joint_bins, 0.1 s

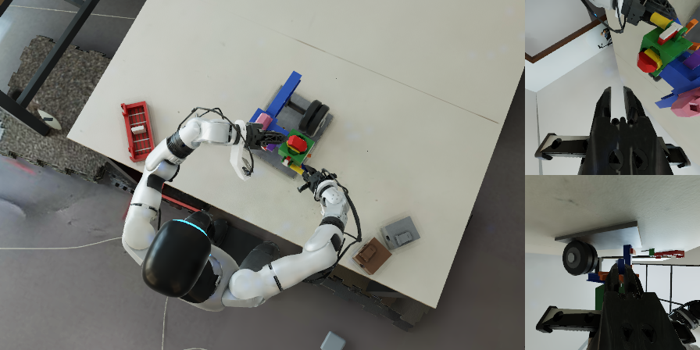R joints -84 -57 129 32 -78 21 -41, 376 -143 82, 44 68 -58, -84 55 1, 10. L joints -82 27 -31 27 34 -41 -50, 374 -67 279, 43 -80 -41, 19 52 -83, 20. Camera 27 -169 1398, 21 9 -97, 41 -91 0

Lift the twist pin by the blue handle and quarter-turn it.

126 126 128 126 128 127 128 0 128 128 128 128 128 128 128 62
